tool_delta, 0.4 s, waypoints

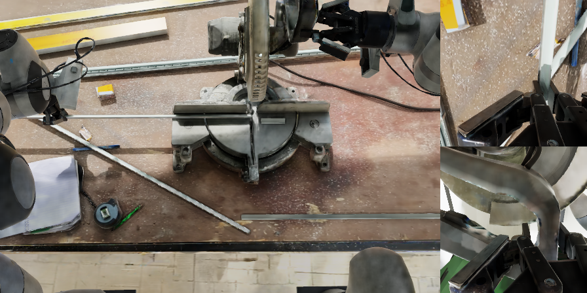R 176 677 547, -100 -1 7, -7 6 -100, 34. L -448 1003 500, 0 100 0, 1 0 -100, 12. Camera 1097, 0 93 38, 100 0 0

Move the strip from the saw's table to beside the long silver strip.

R501486503491501508530 L500499498500500500488
